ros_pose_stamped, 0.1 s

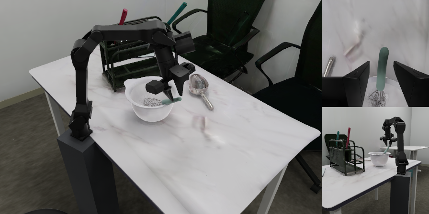R 316 193 197, 32 1 -95, -30 -95 -11, 38. Camera 714 -542 821, -41 66 -63, 85 53 0
pose: {position: {x: 0.3156, y: 0.1928, z: 0.1967}, orientation: {x: -0.974, y: 0.157, z: -0.158, w: 0.029}}
gripper: {position: 0.0379}

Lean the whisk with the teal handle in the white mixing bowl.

pose: {position: {x: 0.3143, y: 0.1921, z: 0.2006}, orientation: {x: -0.974, y: 0.157, z: -0.158, w: 0.029}}
gripper: {position: 0.0390}
